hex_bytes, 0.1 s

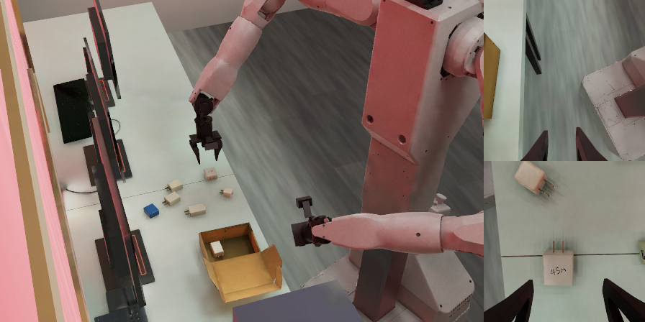R -122 1457 1712, 7 96 -25, -96 0 -28, 60. L 184 1416 1316, -16 75 64, 97 -1 25, 23. Base. Head -44 60. Camera 1548, 0 65 76, 100 0 0

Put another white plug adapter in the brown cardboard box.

7C67E981380080080052C800800800800800800BB3800800800800800
